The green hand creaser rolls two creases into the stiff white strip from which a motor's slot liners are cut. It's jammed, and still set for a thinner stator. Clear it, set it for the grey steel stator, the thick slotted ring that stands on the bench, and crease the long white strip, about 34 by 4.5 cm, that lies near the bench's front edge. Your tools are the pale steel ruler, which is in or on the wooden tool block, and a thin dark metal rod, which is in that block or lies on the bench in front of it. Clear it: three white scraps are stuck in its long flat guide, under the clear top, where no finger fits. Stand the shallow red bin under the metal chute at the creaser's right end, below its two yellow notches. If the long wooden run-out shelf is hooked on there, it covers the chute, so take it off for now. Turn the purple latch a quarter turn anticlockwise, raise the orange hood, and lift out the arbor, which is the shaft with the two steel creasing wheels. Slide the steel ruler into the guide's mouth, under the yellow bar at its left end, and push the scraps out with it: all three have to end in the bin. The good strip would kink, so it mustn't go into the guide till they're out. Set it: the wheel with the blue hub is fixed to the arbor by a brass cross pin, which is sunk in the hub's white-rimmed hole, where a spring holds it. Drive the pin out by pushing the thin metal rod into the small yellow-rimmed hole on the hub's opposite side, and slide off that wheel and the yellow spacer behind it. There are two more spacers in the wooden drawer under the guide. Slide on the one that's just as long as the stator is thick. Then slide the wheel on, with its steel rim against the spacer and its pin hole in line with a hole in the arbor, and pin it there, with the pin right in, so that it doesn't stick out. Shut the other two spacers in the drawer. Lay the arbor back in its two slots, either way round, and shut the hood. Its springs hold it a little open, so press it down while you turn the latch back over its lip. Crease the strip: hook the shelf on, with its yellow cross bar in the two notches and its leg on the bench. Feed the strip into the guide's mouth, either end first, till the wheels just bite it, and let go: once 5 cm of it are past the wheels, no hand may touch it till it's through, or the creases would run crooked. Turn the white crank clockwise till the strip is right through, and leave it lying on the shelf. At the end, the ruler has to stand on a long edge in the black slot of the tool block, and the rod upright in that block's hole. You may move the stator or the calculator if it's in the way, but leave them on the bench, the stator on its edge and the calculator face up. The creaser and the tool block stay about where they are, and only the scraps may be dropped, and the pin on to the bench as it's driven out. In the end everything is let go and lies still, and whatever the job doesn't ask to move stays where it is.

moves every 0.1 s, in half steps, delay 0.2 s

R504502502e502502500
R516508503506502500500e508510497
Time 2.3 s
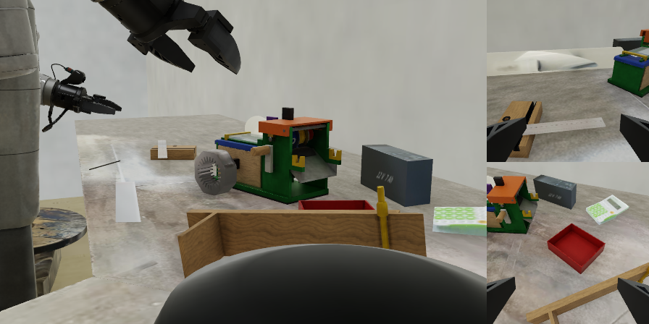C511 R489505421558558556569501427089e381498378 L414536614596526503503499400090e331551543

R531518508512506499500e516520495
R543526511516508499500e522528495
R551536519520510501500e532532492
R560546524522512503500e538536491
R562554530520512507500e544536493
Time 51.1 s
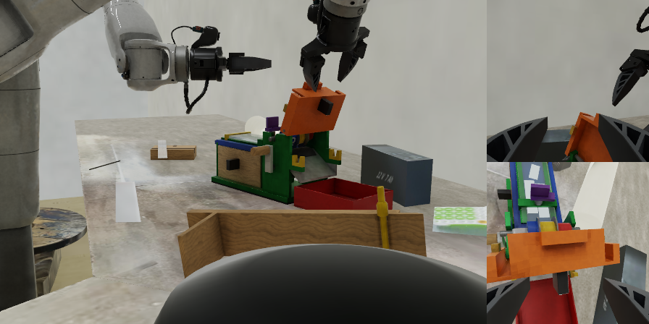C511 R542513508495581558584472546064e473461440 L516504534600497501501493400053e414452581

L513486511521520481500e483540549
L513492515519520483500
L511492511523522484500
L513488513525520484500e480526533
L513484511527520484500e476530538
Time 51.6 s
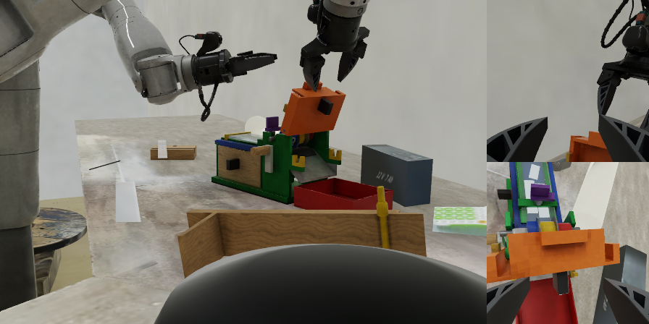C511 R542513508495581558584472546064e473461440 L518500534595481477479514403053e412458588

L513486515525520486500
L513488511527520488500
L513486511529520488500
L511484509531520488500e485514517
L511484507531518488500e485518519
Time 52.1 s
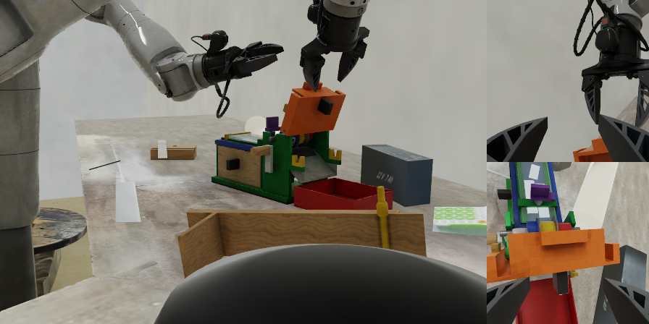C511 R542513508495581558584472546064e473461440 L521497534585479452463540416053e408461593

L513484513529516488500
L513488509531518490500
L512484505531520490500
L512484505531520490500e506514504
L512486505531520490500e508520505
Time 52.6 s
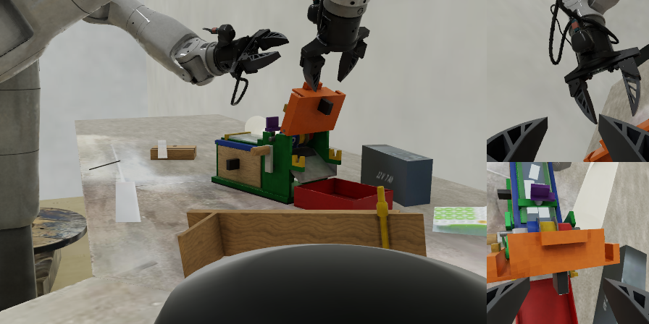C511 R542513508495581558584472546064e473461440 L523494535573488432454565439053e407462594

L513484511527518488500
L512486505529520488500
L512488501531520490500
L510492501518512495500e514514497
L506494502e503518508
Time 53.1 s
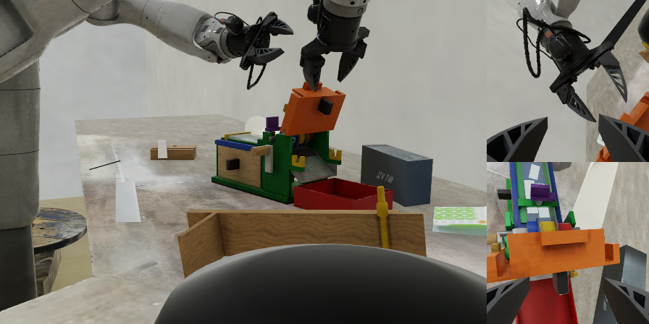C511 R542513508495581558584472546064e473461440 L525491535558504418452582470053e411463592

L502502504
L502502504
hold
L502508496506500500500e502500498
L503530484520506501500e513502489
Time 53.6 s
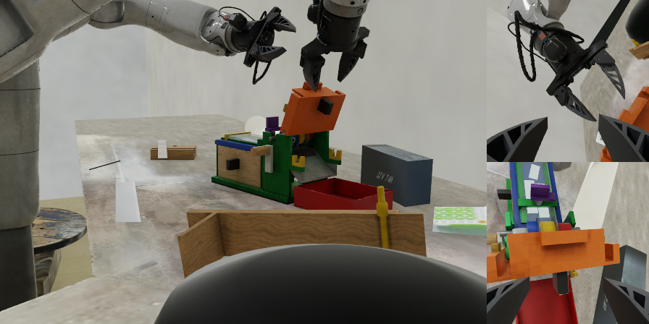C511 R542513508495581558584472546064e473461440 L526491535555507417452584476053e413465591

L506560470538516503500e532506476
L512588465553520507500e548512463
L518604471563520506500e555516454
L521612485569520507500e559520446
L524608502569516509500e558524440
